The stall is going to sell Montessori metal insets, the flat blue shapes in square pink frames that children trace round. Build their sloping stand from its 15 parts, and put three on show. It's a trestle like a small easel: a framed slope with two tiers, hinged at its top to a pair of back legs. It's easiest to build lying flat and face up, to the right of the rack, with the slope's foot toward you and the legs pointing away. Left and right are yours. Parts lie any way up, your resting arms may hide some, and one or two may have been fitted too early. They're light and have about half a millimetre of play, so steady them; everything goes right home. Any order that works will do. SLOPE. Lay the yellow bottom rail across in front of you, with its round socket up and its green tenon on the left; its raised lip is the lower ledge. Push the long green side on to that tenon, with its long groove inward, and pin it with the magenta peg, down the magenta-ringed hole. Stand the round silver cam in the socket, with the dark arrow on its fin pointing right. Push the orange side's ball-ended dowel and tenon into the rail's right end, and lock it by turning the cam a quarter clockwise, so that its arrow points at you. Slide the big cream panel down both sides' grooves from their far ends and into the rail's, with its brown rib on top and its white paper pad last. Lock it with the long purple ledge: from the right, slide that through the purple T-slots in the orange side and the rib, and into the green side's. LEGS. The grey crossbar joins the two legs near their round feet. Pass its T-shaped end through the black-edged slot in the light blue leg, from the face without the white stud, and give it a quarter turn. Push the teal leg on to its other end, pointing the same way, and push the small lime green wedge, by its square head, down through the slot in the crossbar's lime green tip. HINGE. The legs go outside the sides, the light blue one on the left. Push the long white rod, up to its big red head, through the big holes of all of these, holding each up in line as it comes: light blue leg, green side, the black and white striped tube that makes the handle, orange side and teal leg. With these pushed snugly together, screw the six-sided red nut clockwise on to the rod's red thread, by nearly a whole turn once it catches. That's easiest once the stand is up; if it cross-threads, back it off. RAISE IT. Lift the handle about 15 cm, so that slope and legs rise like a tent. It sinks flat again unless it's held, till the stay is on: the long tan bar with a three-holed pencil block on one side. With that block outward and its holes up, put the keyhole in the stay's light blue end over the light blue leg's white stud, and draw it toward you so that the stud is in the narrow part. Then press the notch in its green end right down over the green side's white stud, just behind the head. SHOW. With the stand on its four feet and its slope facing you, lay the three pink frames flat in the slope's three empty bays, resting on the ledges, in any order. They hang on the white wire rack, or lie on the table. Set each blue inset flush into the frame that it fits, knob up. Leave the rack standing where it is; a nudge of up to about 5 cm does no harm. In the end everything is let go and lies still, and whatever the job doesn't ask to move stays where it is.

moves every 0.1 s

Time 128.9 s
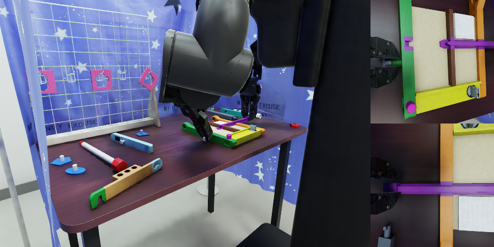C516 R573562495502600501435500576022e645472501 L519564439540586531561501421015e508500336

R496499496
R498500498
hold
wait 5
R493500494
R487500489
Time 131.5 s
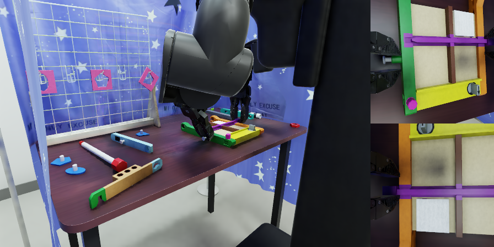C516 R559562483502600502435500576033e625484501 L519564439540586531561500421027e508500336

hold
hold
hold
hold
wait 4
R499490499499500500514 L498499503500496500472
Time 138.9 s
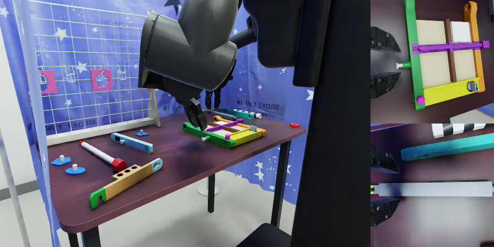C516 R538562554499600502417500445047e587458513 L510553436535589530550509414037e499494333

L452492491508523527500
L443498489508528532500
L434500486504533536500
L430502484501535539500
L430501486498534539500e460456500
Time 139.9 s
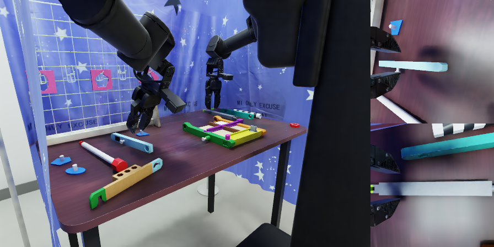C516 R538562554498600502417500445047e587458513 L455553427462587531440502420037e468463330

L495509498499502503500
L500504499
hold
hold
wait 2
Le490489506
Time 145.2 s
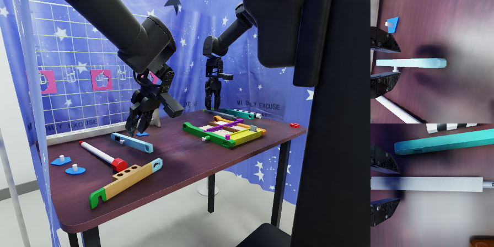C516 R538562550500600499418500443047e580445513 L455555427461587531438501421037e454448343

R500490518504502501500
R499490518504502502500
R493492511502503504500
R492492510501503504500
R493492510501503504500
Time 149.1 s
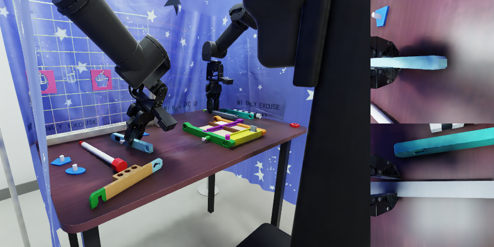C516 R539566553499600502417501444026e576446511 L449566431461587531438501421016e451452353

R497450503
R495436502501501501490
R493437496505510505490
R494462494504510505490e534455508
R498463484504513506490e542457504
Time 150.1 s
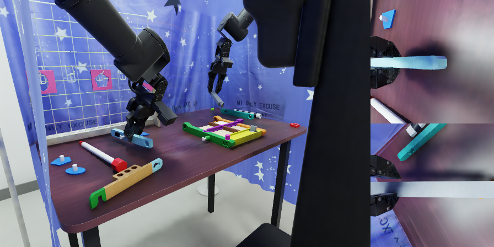C516 R536537542485596523401487490026e603413516 L450561430462587530438500421016e451450350

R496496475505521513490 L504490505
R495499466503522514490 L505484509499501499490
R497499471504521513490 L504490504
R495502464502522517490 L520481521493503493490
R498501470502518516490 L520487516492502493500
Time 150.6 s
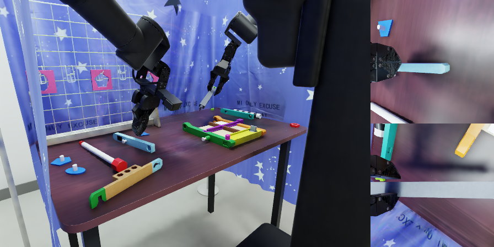C516 R534536530472587541412460527026e607423519 L456556434469592523437498422000e450448353

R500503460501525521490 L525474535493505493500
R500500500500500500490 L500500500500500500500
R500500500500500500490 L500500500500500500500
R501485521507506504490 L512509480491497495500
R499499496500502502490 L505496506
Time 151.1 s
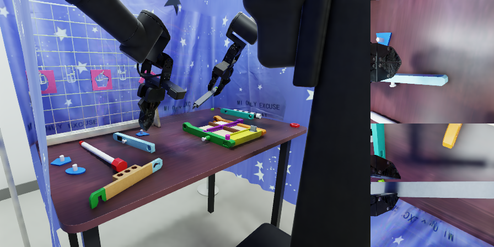C516 R534535527469583547420451535026e608434520 L461554436474595517436496423000e448447358

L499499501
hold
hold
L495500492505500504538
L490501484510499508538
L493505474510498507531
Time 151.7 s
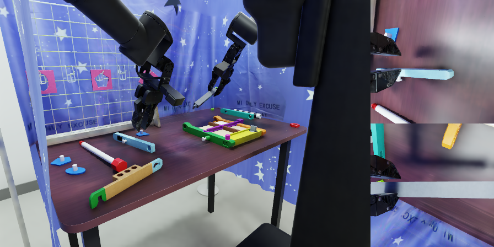C516 R534535527469583547420451535026e608434520 L457553433466590526437499423030e450448352

L494506474510498507513
L497505483505498504500
L503504490
hold
hold
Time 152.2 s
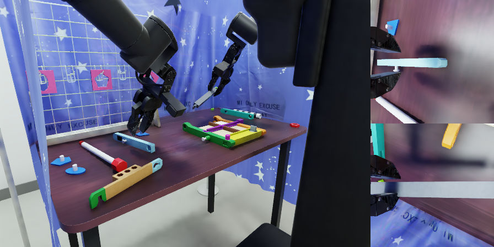C516 R534535527469583547420450535026e608434520 L456555428461587531438501421037e453449345

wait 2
L498505501
L497509503
L493518506
L490525508
L490523507
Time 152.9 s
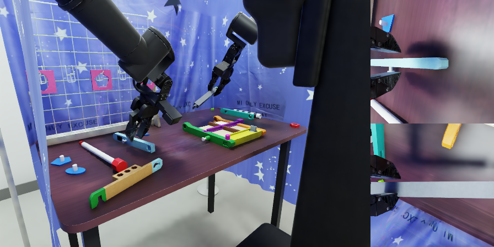C516 R533535527469583547420450534026e608434520 L453562430461586532438501421037e451451350

L493519505
L496511503
L499504501
hold
hold
hold
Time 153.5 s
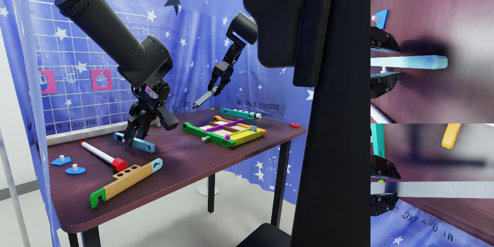C516 R533535527469583547420450534026e608434520 L451566431461587531438500421037e450453354

L501500501500500500463
L500500500500500500463
L500500500500500500473
L500500500500500500486
L500500500500500500486
L500500500500500500485
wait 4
R500490500 L500490500
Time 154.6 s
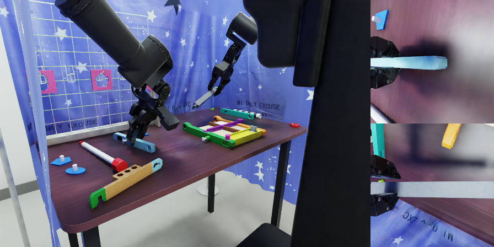C516 R534535526469583547420451534026e608434520 L451565431461587531438500421016e450452354

R500480500 L500481500
R499482498501503503490 L503477505499501499490
R499490494501506506490 L508477509497501497490
R500515477499513513490 L524472524491503492490
R500532466498519520490 L539468537486506487490
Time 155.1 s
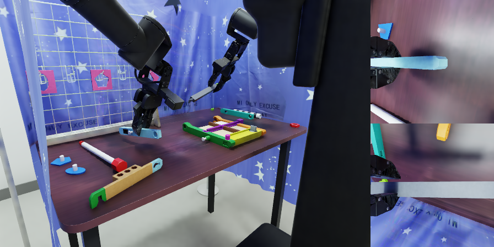C516 R533531523465578552430441541026e609441519 L460555435472594520436497423016e449448358

R501539460497521521490e491583484 L551458556484510483490
R502538458498523523490e498584478 L555454560481510481490
R504530466498519518490e499563482 L554452563482510481490
R506522474497515512490e499541487 L552455559483509481490
R507514485498510506490e497519493 L540466547487507485490
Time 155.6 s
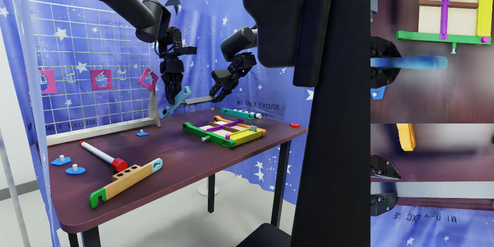C516 R533542512459571558455429554026e607461515 L490534460509599487424498436016e449440398

R504507495499504501490 L530475537491505488490
R500501501 L519488522495502494490
Re493487504 L512497515
Re494487504 L506501505
R501498504 L502500502
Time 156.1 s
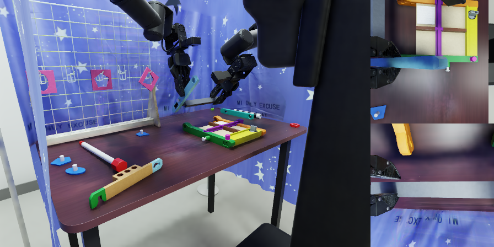C516 R533542511460571558456429555026e605460516 L498530469516597481422501438016e454440412

hold
hold
hold
hold
hold
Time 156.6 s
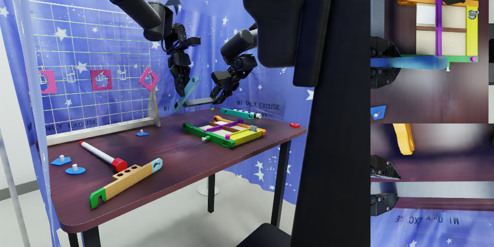C516 R533542511460571558456429556026e605460516 L498530469516597480422501438016e454440412

hold
hold
hold
L503500502
L506500503
L508500505
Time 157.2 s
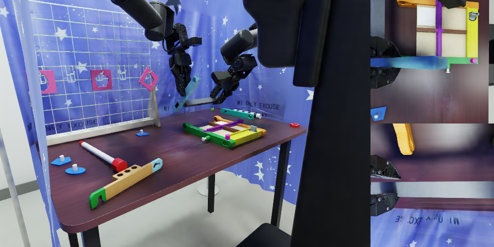C516 R533543511460571558456429556026e605460516 L499529470516597481422500438016e455440413

L508500505
L510500507
L513500510
L511500509
L507500506
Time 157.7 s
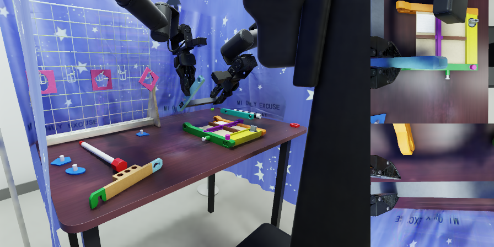C516 R533542511460571558456429555026e604460516 L504530473516597480422500438016e457441417

L504500503
hold
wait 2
R499500500499500499490 L501500501502501501490
R499500500498500498490 L502501500503501502490
R499500500496499497490 L502501499504500503490
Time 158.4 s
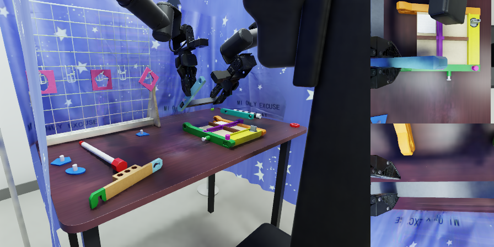C516 R533543511461573557455431557026e604458516 L504530474513598482421500438016e457440416

R500500499494499496490e491475506 L503502498506500504490
R501499499492500494490e488467507 L504503498509501505490
R500498500492499492490 L503504497510501507490
R499498500490499492490 L503505497511500508490
R499499500489500491490 L504506498512500508490
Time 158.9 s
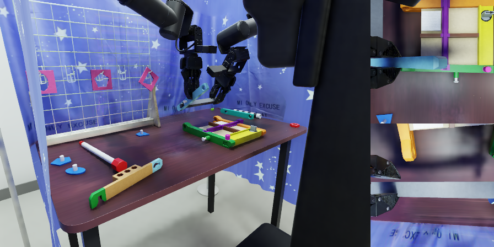C516 R533543511471585544447447567026e601446519 L506533472501600498422500438016e454440412

R500498500489500491490e491468502 L504506498513501509490
R500498500488500490490e489466501 L503506497513501510490
R500498501488500490490 L504507498513501509490
R500499500488500490490 L503508498513501509490
R501500499488500490490 L503508498512501509490
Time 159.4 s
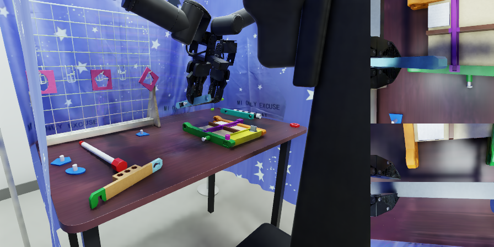C516 R533543511487596524440473576026e597434519 L506537471484597520421500438016e454443410

R501499498488500491490 L504508498512501509490
R502500499489500492490 L504508499511501508490
R502500498490500492490 L504508498510501507490
R501500498492500493490e489488496 L503506499508500506490
R501500498493500494490 L503505499507500504490
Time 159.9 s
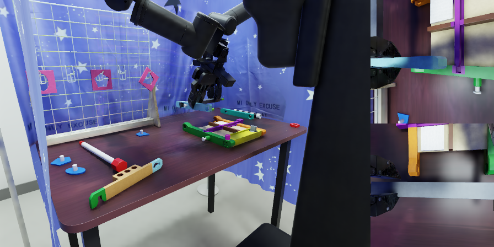C516 R533543511500600507438494578026e593428518 L507541471471588536422500438016e456449413

R501499500495500495490 L502503500505501503490
R501500499496500497490 L502502500503501502490
hold
hold
hold
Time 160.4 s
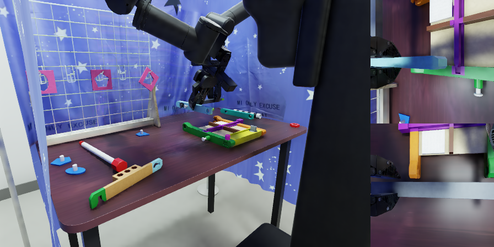C516 R534543511503600503438500578026e592426517 L507542470469587539421500438016e457451414

hold
hold
hold
hold
R496502501 L496502502
R491504502 L492504503
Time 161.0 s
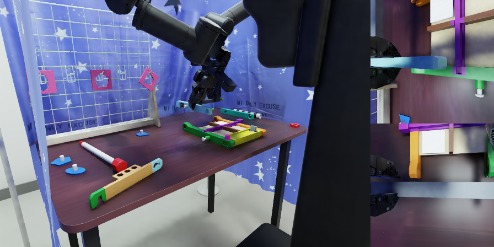C516 R533543511504600502438500579026e590427517 L506542471469586540421500439016e457451414

R482508505 L483508506
R476512507 L477511508
R472515508 L473514509
R472516508 L472515509
R474517508 L475515508
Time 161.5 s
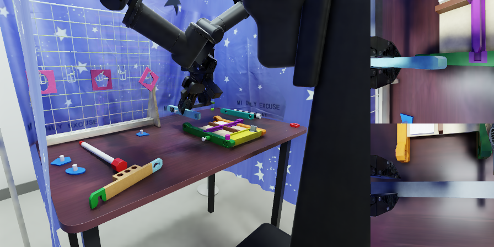C516 R521549516503600502438500579026e581432514 L495548475469586540421500439016e454450409

R477516507500499500490 L477515507
R483515505 L483514506
R487515504 L487513505
R492513502 L492512503
R496511500 L496510502
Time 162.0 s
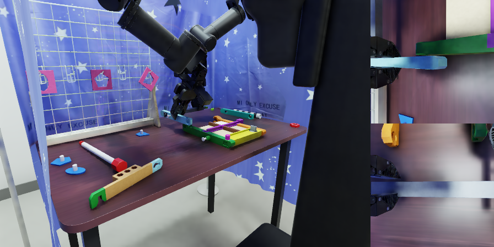C516 R514556519503600503438500578026e574437511 L488555478469586540421500438016e454451408

R499507499 L499506501
R500505499 L500504500
R501503499e504506502 L500502500
R501502499e504506502
R501502498
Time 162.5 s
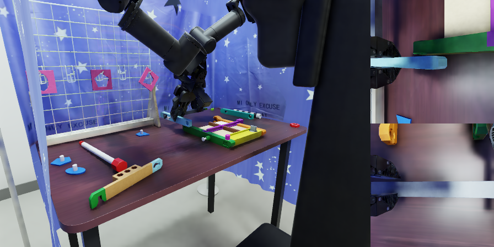C516 R514557519503600503437500578026e574440511 L488556478469586540421500438016e454452408

R501501498
hold
hold
R500504499 L500504501501500499490
R500508499 L500507501
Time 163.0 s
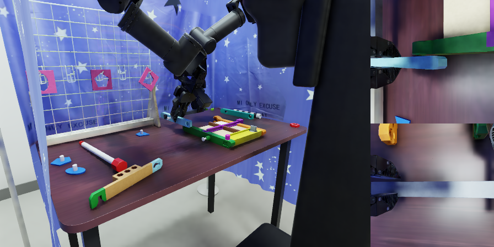C516 R514558519504600503438500578026e574440511 L488557478470586540421501439016e454453408

R500513498 L499512500501500499490
R499516498 L499515500501500498490
R500516498 L500516499
R500515498 L500514500
R501511499 L501510501501500499490
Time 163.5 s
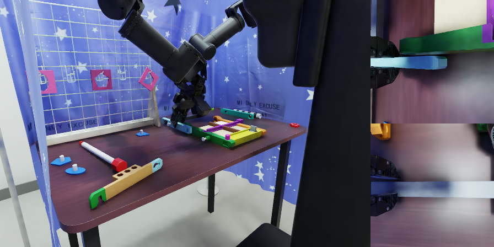C516 R514565519504600503438500578026e573445510 L488564478472586542421503439016e455456408

R501508500e504510500 L501507501
R500504500e505508501 L501503501
R502502499
R502501499
hold
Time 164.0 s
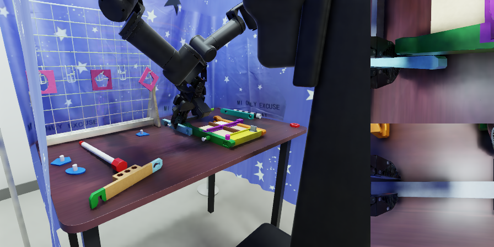C516 R515566519503600503437500578026e574447510 L488565478472586542421504439016e456458408

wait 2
R501501499500500500517
R501501499499500500517
R500501500499500500515
R500499505501501500507 L499501498
R500499504 L499501498
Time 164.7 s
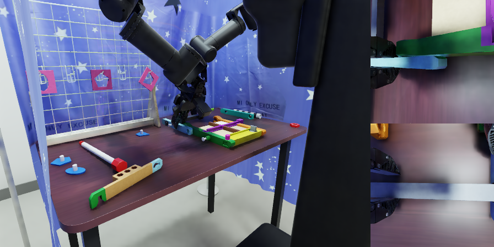C516 R515567519503600502437501578041e574447510 L489565479472586543421505439016e456458408

R500499502 L499501498
hold
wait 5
R499490500
R499481500
R504481502500496500500
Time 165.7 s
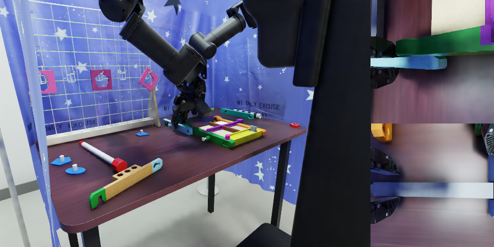C516 R515562519503600502437500578041e576444511 L488565479472586543421505439016e456458408

R510487504499491500500
R529494510499478500500
R545498516499467500500
R565500522498457498500
R572499524498451498500
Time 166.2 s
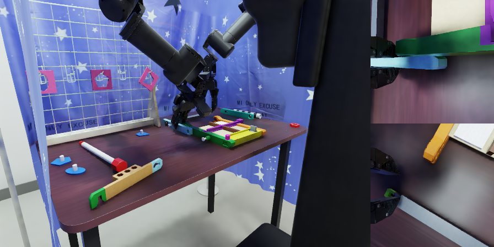C516 R532559525501600501404501529041e592434518 L488565479472586542421505439016e456458408

R578499527499450498500
R578499527499449499500
R571499526499454499500
R564499524499459499500
R545499517499470499500
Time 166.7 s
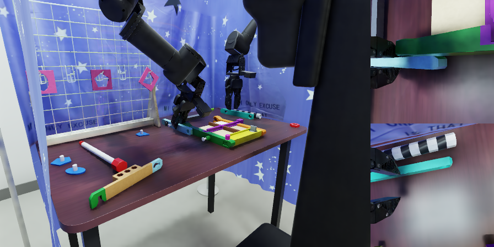C516 R565559537500600500416500446041e608426519 L488565479472586542421505439016e456458408

R533499512500481499500
R515499505500491500500
R507500500
R502501498
R502501498
R502501498
R502501499
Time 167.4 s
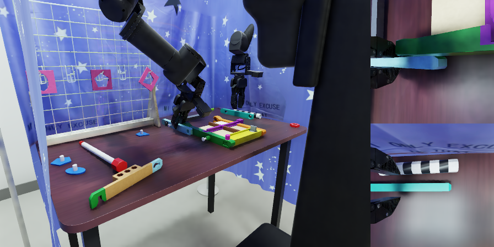C516 R571558539500600500423500436041e610425519 L488565479472586542421505439016e456458408

R502500499
hold
hold
hold
hold
R500507501500500499487
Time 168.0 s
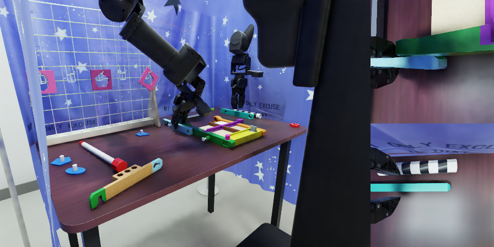C516 R571559539501600500423500436040e609426519 L488565479472586542421505439016e456458408

R500514502500499499487
R499522500500499500489
R499526500500500500495
R500517498
R501507499
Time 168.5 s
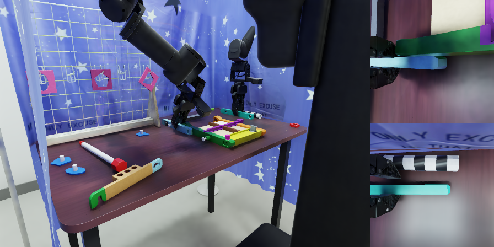C516 R572567539502600499423501436029e606431520 L488565479472586542421505439016e456458408

R497500501
R497500500
R498500500
R498500500
R498500500
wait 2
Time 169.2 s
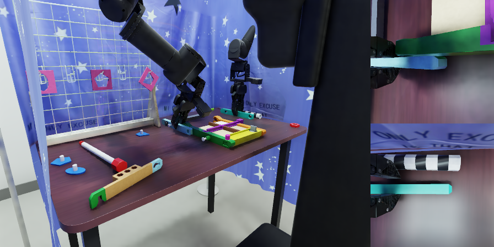C516 R571567539502600499423501436029e605431520 L488565479472586542421505439016e456458408

hold
hold
R500500500500500500472
R500500500500500500472
R500500500500500500480
R500500500500500500485
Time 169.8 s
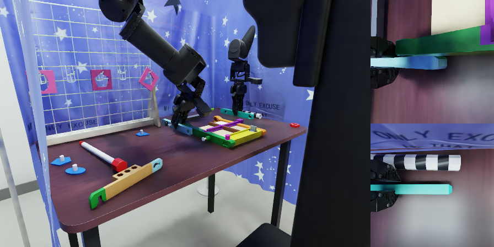C516 R571567539502600499423501436016e605431520 L488565479472586542421505439016e456458408

R500500500500500500485
R500500500500500500485
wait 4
R499496499
R498492499 L500500500499500501490
R483493489
R470497478
R452499465499500501490
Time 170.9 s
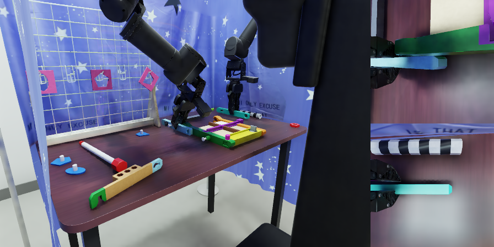C516 R562565534501600500422501437016e602430519 L488565478472586542421504439016e456458408

R445500458
R450500461499500500490
R459500467
R478503482
R492504492
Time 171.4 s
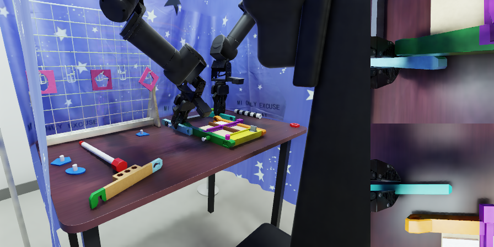C516 R543566519501600499422500437016e590432517 L488565479472586542421503439016e456458408

R501503500
hold
hold
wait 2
R501503500
R501505499500501501490
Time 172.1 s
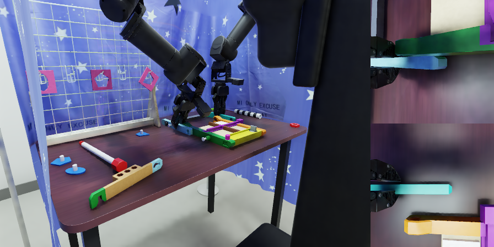C516 R543567519501600499422500437016e589433517 L488565479472586542421503439016e456458408

R501503499
R502501499
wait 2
R500500499
R498500498
R496500497
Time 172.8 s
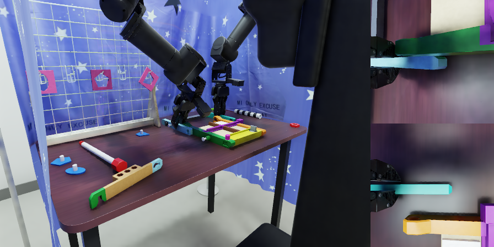C516 R543567519500600499422500438016e589433517 L488565479472586542421503439016e456458408

R495500495
R492500494
R490500492
R489500491
R489500491
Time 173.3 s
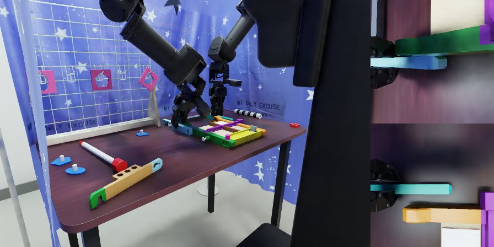C516 R539567516500600499422500438016e587434516 L488565479471586542421503439016e456458408

R489500492
R490500492
R492500494
R494500495
R497500498
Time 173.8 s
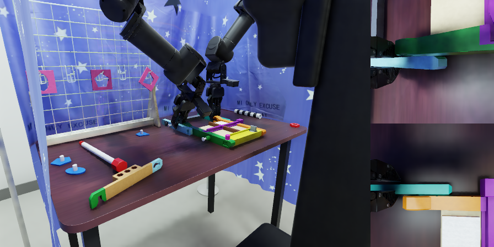C516 R535567513501600499422500438016e584434516 L488565479471586542421503439016e456458408

R498500499
R498500499
R498500499
R498500499
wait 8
R499500499500500500515
R499500499500500500515
R499500499500500500513
R500500500500500500506
